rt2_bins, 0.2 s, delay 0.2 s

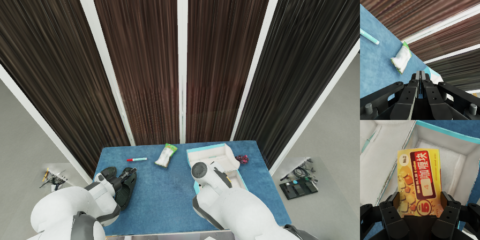R 403 -174 170, 23 -32 -92, -80 -60 0, 66. L 449 272 220, 78 -54 -34, 2 -51 86, 1. Camera -42 -16 1154, 69 3 -73, 3 -100 -2

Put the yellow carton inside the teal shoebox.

0 129 118 111 128 128 122 177 133 117 128 138 122 113 255
